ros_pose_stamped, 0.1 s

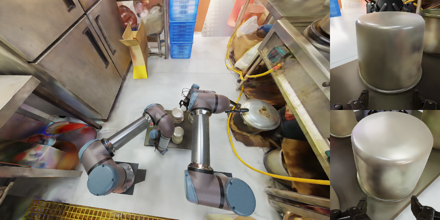R 678 -100 108, -45 35 -82, 62 79 0, 74. L 532 18 78, 66 -51 -55, -61 -79 -1, 74. Camera 61 -18 1204, 48 10 -87, 9 -99 -6
right_pose: {position: {x: 0.6778, y: -0.1001, z: 0.1077}, orientation: {x: -0.312, y: -0.901, z: -0.098, w: 0.285}}
right_gripper: {position: 0.0738}
left_pose: {position: {x: 0.5319, y: 0.0177, z: 0.0785}, orientation: {x: 0.833, y: -0.286, z: 0.449, w: 0.151}}
left_gripper: {position: 0.0735}

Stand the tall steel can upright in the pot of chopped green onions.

right_pose: {position: {x: 0.6685, y: -0.0932, z: 0.1091}, orientation: {x: -0.312, y: -0.901, z: -0.097, w: 0.285}}
right_gripper: {position: 0.0730}
left_pose: {position: {x: 0.5496, y: 0.0051, z: 0.0797}, orientation: {x: 0.832, y: -0.285, z: 0.451, w: 0.151}}
left_gripper: {position: 0.0731}
